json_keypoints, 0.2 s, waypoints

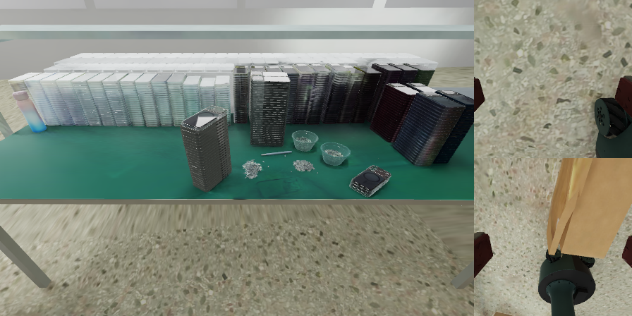R 304 -773 77, -4 7 -100, -98 -20 2, 86. L 363 412 -340, 23 1 -97, -2 -100 -1, 86. Base. Head 0 35. Camera 423 1 555, 82 0 -57, 0 -100 0
{"right": {"points": [308.4, -781.0, 196.3, 356.0, -761.9, 75.6, 252.2, -783.4, 77.8]}, "left": {"points": [335.0, 410.9, -223.2, 362.2, 359.1, -340.6, 364.1, 465.1, -339.0]}, "base": [0.0, 0.0, 0.000], "head": [0.000, 0.611]}

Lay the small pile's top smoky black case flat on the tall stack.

{"right": {"points": [331.1, -781.1, 219.4, 381.7, -768.6, 99.0, 277.1, -785.7, 100.0]}, "left": {"points": [334.7, 411.0, -223.2, 361.9, 359.3, -340.6, 363.8, 465.3, -339.0]}, "base": [0.0, 0.1, 0.001], "head": [0.000, 0.612]}
